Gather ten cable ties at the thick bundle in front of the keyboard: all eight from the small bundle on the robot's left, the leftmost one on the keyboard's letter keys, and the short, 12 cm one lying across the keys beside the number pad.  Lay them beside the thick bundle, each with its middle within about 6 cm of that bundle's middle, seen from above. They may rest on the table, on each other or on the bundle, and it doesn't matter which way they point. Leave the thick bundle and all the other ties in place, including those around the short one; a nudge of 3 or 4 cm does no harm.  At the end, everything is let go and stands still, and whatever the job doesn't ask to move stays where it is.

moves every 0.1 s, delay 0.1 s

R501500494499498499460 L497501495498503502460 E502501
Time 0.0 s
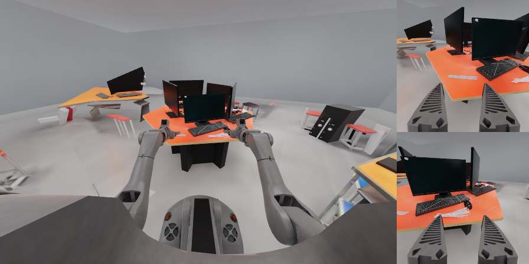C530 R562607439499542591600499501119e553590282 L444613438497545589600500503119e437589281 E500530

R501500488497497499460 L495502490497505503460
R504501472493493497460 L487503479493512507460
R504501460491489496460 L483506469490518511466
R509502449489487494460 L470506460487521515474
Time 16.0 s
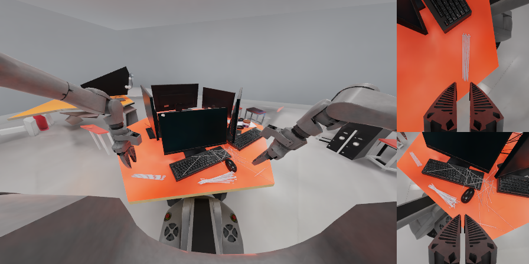C530 R578612358470591528568500573010e635544268 L407629368499600500493500400039e404488303 E500530

L525517494e495511502
L535524492500501499500e496515505
L534531487
L535530488
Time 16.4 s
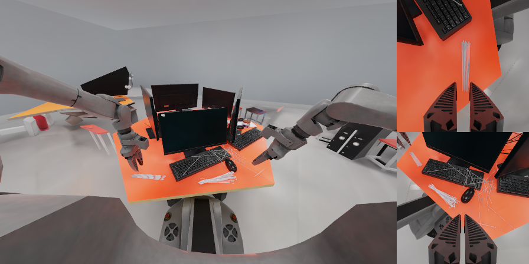C530 R578612358470591528568500573010e635544268 L418635367500600500492500400039e404491305 E500530

L527525490
L517521492
L509517496
L505514498
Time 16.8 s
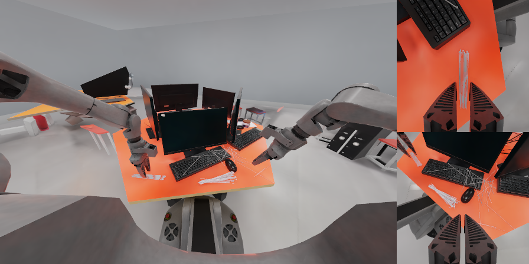C530 R578612358470591528568500573010e635544268 L427644364500600500492500400039e407495309 E500530

L502508499
L500503500
hold
hold
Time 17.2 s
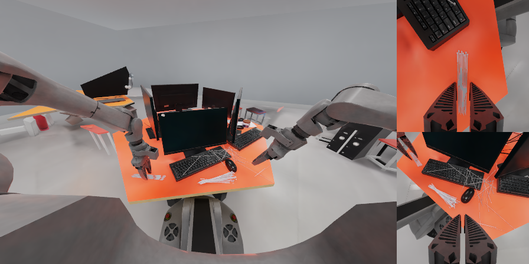C530 R578612358470591528568500573010e635544268 L428647363500600499492499400039e408497311 E500530

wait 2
L500502502
L500505502
L500505501
L501503500
L501500500
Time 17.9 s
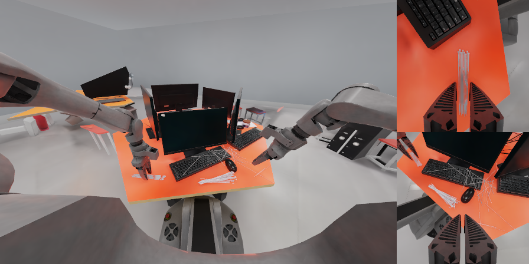C530 R578612358470591528568500573010e635544268 L427649364500600500492500400039e409498311 E500530

L501500500500501500495
L502500500500501500495
L501500500500501500495
L501500500500500500495
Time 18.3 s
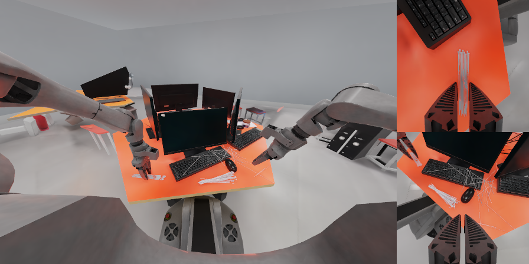C530 R578612358470591528568500573010e635544268 L428649364500600500492500400034e409498312 E500530

L501500500500500500495
L501500500500500500495
L501500500500500500495
L500500499500500500495
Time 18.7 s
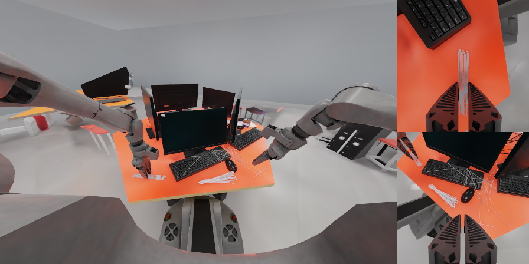C530 R578612358470591528568500573010e635544268 L428649364500600500492500400026e409498312 E500530

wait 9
L500501500
L500502500
L500502500
hold
L500501500500500500495
L500501500500500500495
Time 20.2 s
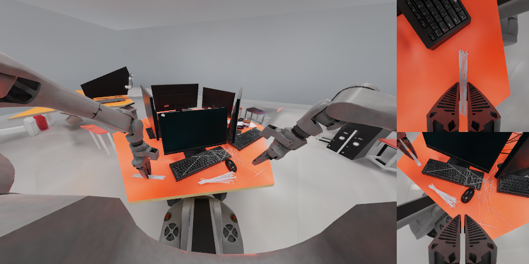C530 R578612358470591528568500573010e635544268 L428649364500600500492500400022e409498312 E500530

L500501500500500500495
L500501500500500500495
L500501500500500500495
L500499500500500500509
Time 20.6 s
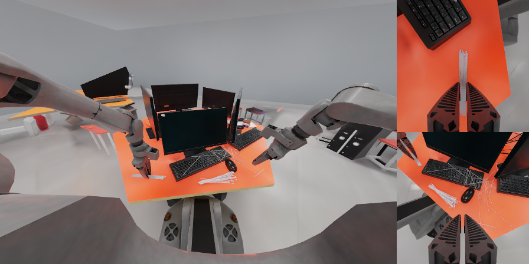C530 R578612358470591528568500573010e635544268 L428649364500600500492500400019e409498312 E500530

L500496500
L500487500
L500480499
L500478500
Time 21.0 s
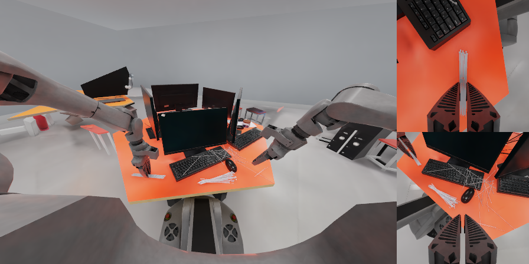C530 R578612358470591528568500573010e635544268 L428646364500600500492500400019e408496311 E500530

L500479501
L500487501
L499495501
L499499499
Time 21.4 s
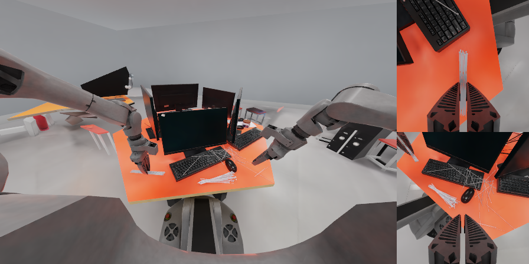C530 R578612358470591528568500573010e635544268 L428640365500600500492501400019e407492308 E500530

hold
L506498499
L512497500
L531495501
L544495501
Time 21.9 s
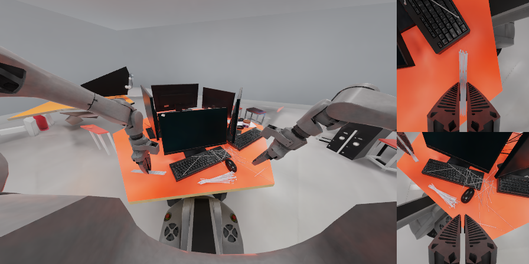C530 R578612358470591528568500573010e635544268 L432639365500600500493500400019e409492309 E500530

L556496501499499500500
L561498500499497501500
L562501499499495501500
L562504498499493501500
